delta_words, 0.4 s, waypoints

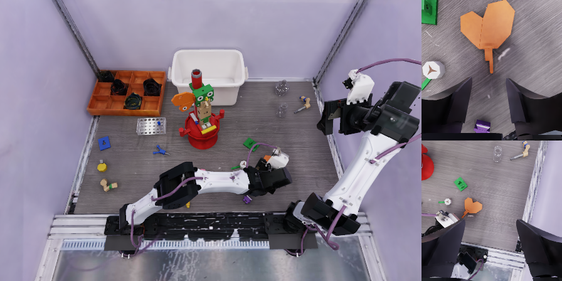R 383 610 415, -16 66 73, 98 0 22, 86. L 226 919 348, 39 70 60, 83 2 -56, 55. Camera 968, 0 87 49, 100 0 0

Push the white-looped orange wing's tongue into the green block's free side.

R tipaway 0 open 1 L up 9 away 12 tipaway 2 ccw 2 tipright 1 close 1
